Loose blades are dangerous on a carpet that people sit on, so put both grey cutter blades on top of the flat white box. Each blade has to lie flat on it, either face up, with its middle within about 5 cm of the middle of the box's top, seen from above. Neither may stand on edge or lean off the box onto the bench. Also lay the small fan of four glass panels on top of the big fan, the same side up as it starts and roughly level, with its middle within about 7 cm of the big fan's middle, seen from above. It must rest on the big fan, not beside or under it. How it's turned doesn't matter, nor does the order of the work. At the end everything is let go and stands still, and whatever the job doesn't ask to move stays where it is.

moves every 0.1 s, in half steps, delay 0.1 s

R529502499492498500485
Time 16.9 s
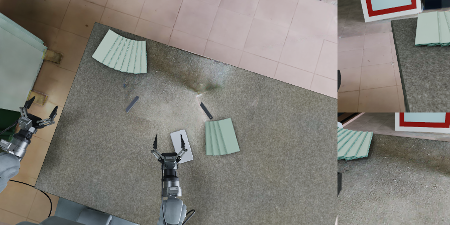C585 R501762252495525597600503504101e492775095 L373765286535529589593501463101e281775161

R561502497483496502485
R566496499487498501488e571434498
R565498498487498501500e575420491
R569514495482494499500
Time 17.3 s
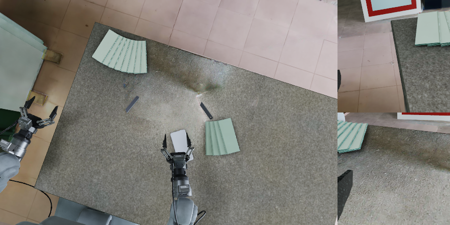C585 R510762252491534594600505508087e502766096 L373765286535529589593501463101e281775161

R582512495480496499500
R558506499487500501500e548428498
R554504500489498501500e550416497
R561520495484494500500
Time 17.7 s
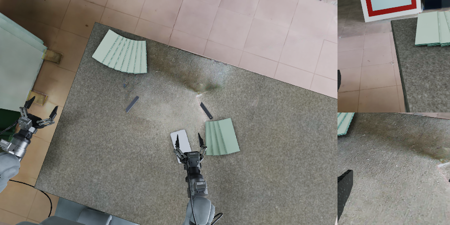C585 R521762252488542590599506510087e512753097 L373765286535529589593501463101e281775161

R582520495482496499500
R554510498490498499500e533420507
R554512498492498500500e535406509
R560528493484494500500
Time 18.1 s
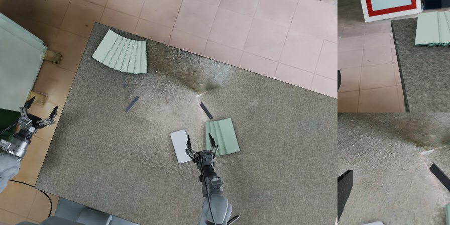C585 R532764251485550586599507513087e520736099 L373765286535529589593501463101e281775161

R581532492482496499500
R557516496490500499500
R557520494490500499500
R557526496487494501500e502556546
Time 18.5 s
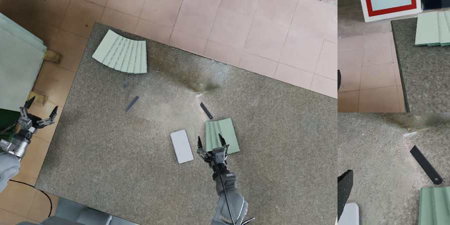C585 R543769250482558580598509516087e525722105 L373765286535529589593501463101e281775161

R569520504489496501500
R569520506491498502500
R567530503489498501500
R562534502489498501500
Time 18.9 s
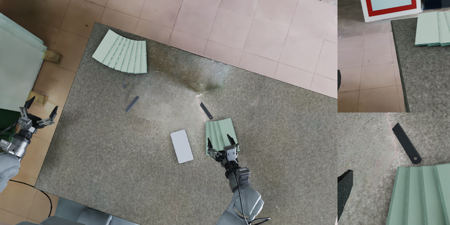C585 R556777249478566572597510520087e525732118 L373765286535529589593501463101e281775161

R557538503491498502500
R553544502493496502500
R546544500493496502500
R531524500
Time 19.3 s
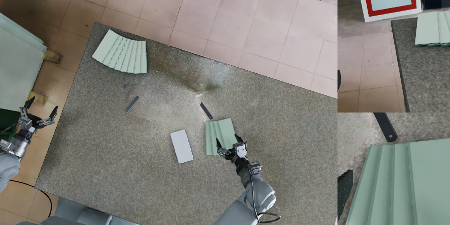C585 R564785249475570567597512523087e525735129 L373765286535529589593501463101e281775161

R523520500498500501500
R516526500
R514528502498498501500e499490529
R513522499e500488525
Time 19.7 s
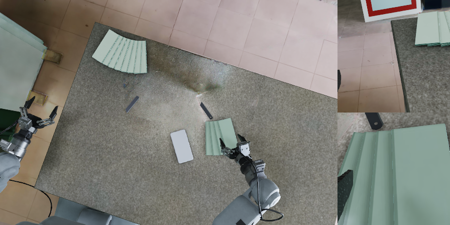C585 R568790249474571566596513524087e524736137 L373765286535529589593501463101e281775161

R513518497496500499500
R509518498
R506514502
R507514498498498501500
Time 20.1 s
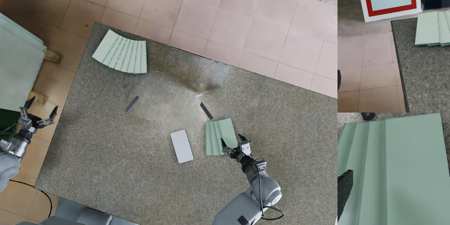C585 R571794249474572564596513524087e524734141 L373765286535529589593501463101e281775161

R507512498
R508508502
R504506499
hold
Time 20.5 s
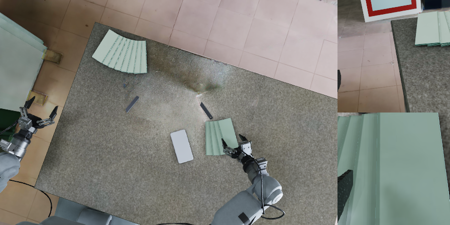C585 R572796249473572563596514525087e523734145 L373765286535529589593501463101e281775161

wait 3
R500506500
R500512500500498500500
R500512500
R499510502
